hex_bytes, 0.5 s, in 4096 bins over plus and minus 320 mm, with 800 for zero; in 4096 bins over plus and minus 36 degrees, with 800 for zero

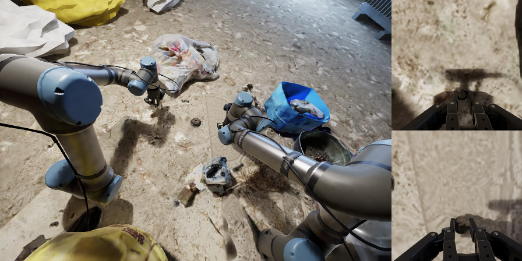R 263 803 439, 0 100 -1, 100 0 -4, 29. L -177 805 624, 0 100 0, 79 0 62, 21. Camera 850, 9 87 48, 99 -10 0

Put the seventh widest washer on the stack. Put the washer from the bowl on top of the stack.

8E16227B6800800800C73801800800800800800DA4
